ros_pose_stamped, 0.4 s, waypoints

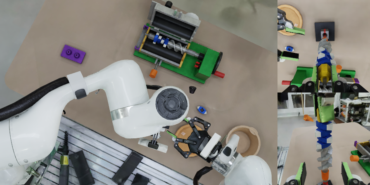R 346 -88 206, 18 97 -17, 98 -19 0, 60. L 359 -24 281, 0 0 -100, -17 99 0, 23. Camera 275 16 1325, 10 5 -99, 44 -90 0
right_pose: {position: {x: 0.3457, y: -0.0878, z: 0.2060}, orientation: {x: -0.591, y: -0.487, z: -0.494, w: 0.411}}
right_gripper: {position: 0.0600}
left_pose: {position: {x: 0.3588, y: -0.0237, z: 0.2813}, orientation: {x: -0.084, y: 0.997, z: -0.001, w: 0.001}}
left_gripper: {position: 0.0227}

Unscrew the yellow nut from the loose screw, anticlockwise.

right_pose: {position: {x: 0.3455, y: -0.0879, z: 0.2060}, orientation: {x: -0.591, y: -0.487, z: -0.494, w: 0.412}}
left_pose: {position: {x: 0.3545, y: -0.0240, z: 0.2738}, orientation: {x: -0.089, y: 0.996, z: 0.001, w: -0.005}}
left_gripper: {position: 0.0000}
